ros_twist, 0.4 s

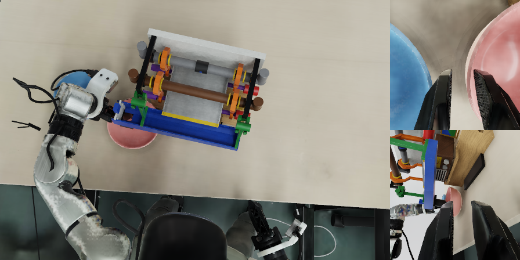R 142 -124 102, 87 47 -12, 0 -24 -97, 17. L 334 241 50, 19 -27 -94, -37 -91 19, 21. Camera 77 -5 940, 26 3 -97, 13 -99 0

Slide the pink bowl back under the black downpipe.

right_twist: {linear: {x: 0.000, y: 0.000, z: 0.000}, angular: {x: 0.00, y: 0.00, z: 0.00}}
right_gripper: {position: 0.017}
left_twist: {linear: {x: 0.000, y: 0.001, z: 0.001}, angular: {x: 0.00, y: 0.00, z: 0.00}}
left_gripper: {position: 0.021}
